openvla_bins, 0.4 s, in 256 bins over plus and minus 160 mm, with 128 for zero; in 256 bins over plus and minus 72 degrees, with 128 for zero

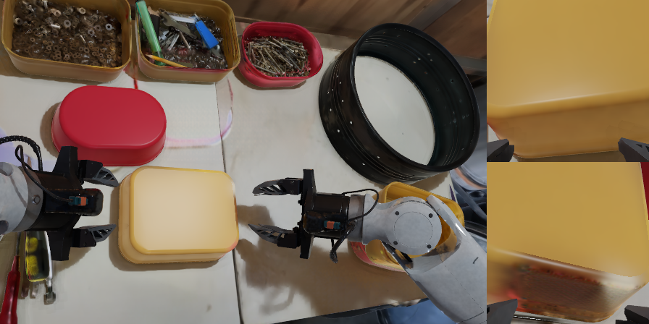R 27 83 727, -94 -5 35, 3 -100 -4, 57. L -204 66 630, 37 14 92, -3 99 -14, 57. Camera 720, 41 -30 -86

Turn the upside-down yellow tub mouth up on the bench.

109 140 154 128 128 128 180 118 140 158 127 128 128 180
